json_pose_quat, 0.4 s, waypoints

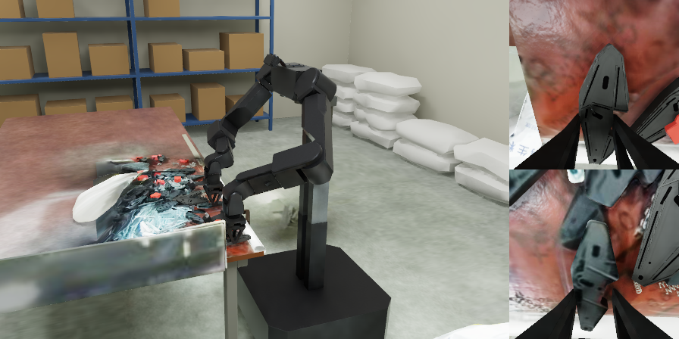R 468 15 29, 1 -1 -100, 2 -100 1, 36. L 478 339 28, 0 0 -100, 2 -100 0, 33. Base. Camera 856 1685 796, -30 -89 -34, -95 32 0
{"right": {"position": [0.468, 0.015, 0.029], "rotation": [0.003, 1.000, 0.011, 0.005], "gripper": 0.036}, "left": {"position": [0.478, 0.339, 0.028], "rotation": [0.002, 1.000, 0.011, 0.002], "gripper": 0.033}, "base": [0.000, 0.000, 0.000]}

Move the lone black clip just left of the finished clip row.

{"right": {"position": [0.468, 0.014, 0.020], "rotation": [0.004, 1.000, 0.010, 0.004], "gripper": 0.029}, "left": {"position": [0.478, 0.336, 0.018], "rotation": [0.003, 1.000, 0.009, 0.003], "gripper": 0.026}}
